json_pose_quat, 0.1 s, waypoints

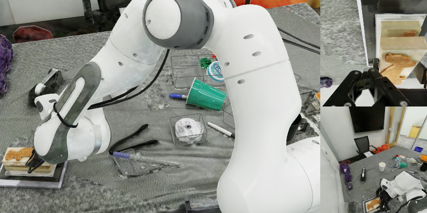R 437 495 62, 18 55 -82, -95 31 0, 52. Camera -289 294 924, 69 -17 -71, -24 -97 0
{"arm": {"position": [0.437, 0.495, 0.062], "rotation": [0.246, -0.558, 0.772, 0.179], "gripper": 0.052}}

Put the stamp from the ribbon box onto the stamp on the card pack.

{"arm": {"position": [0.440, 0.497, 0.057], "rotation": [0.243, -0.557, 0.774, 0.180], "gripper": 0.012}}
